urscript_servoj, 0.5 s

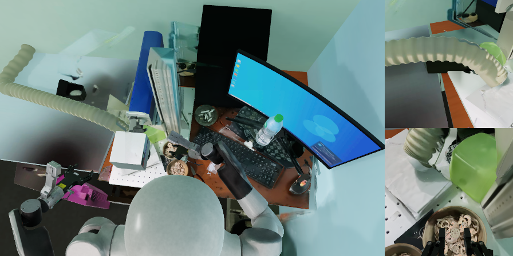R joints 22 18 -40 -101 -2 51 43, 393 73 56, 24 68 -69, 94 -33 0, 26. L joints 53 24 -56 -117 -24 25 -58, 252 440 121, 75 -30 -60, -36 -93 2, 69. Camera 54 -30 1204, 37 2 -93, 8 -100 1
servoj([0.3823, 0.3157, -0.7055, -1.7610, -0.0363, 0.8907, 0.7552]) # right
rq_move(158) # right
servoj([0.9190, 0.4203, -0.9775, -2.0487, -0.4123, 0.4298, -1.0124]) # left
rq_move(0) # left

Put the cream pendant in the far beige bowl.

servoj([0.3590, 0.4632, -0.6129, -1.9589, 0.0185, 0.9779, 0.8393]) # right
rq_move(155) # right
